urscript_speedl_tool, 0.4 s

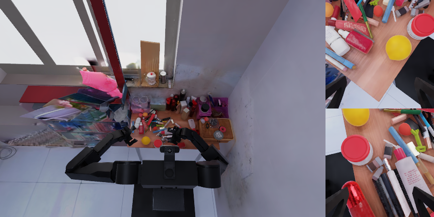R 96 1241 509, -55 82 18, 27 -3 96, 90. L -207 1217 500, 48 82 32, 56 0 -83, 98. Camera 1352, 2 85 53, 100 -2 0

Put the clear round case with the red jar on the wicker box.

speedl(in_tool([0.037, -0.066, 0.069, 0.29, -0.08, -0.37]), a=5) # right
rq_move(23) # right
speedl(in_tool([0.000, 0.000, 0.000, 0.00, 0.00, 0.00]), a=5) # left
rq_move(3) # left
